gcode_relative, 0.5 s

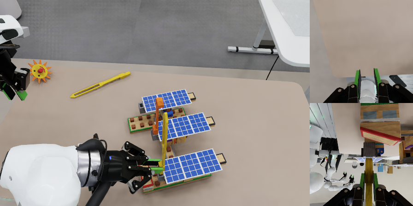R 270 -10 150, 29 -82 -50, 94 33 0, 19. L 396 383 263, 0 0 -100, 1 -100 0, 31. Camera 7 -29 738, 63 5 -77, 8 -100 0

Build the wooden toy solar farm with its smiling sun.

T1 G91 G1 X0.1 Y0.2 Z-5.5 A0.0 B0.0 C0.0 S0.0
T2 G91 G1 X0.0 Y0.0 Z0.0 A0.0 B0.0 C0.0 S31.0
